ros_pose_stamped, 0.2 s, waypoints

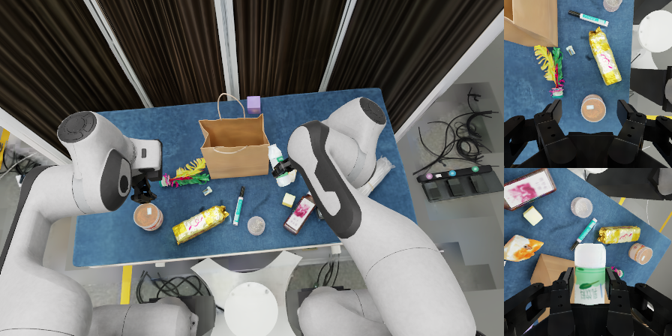R 374 -124 306, -2 48 -88, -44 78 44, 36. L 349 227 337, 2 -10 -99, -100 -3 -1, 66. Camera 54 -29 1165, 36 -1 -93, -6 -100 -1
right_pose: {position: {x: 0.3742, y: -0.1237, z: 0.3064}, orientation: {x: -0.221, y: 0.943, z: 0.243, w: 0.046}}
right_gripper: {position: 0.0359}
left_pose: {position: {x: 0.3494, y: 0.2275, z: 0.3366}, orientation: {x: 0.717, y: -0.695, z: 0.040, w: 0.030}}
left_gripper: {position: 0.0660}

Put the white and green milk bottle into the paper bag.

right_pose: {position: {x: 0.4222, y: -0.1032, z: 0.3373}, orientation: {x: -0.428, y: 0.859, z: 0.256, w: 0.114}}
right_gripper: {position: 0.0000}
left_pose: {position: {x: 0.4190, y: 0.1734, z: 0.3660}, orientation: {x: 0.706, y: -0.690, z: 0.110, w: 0.115}}
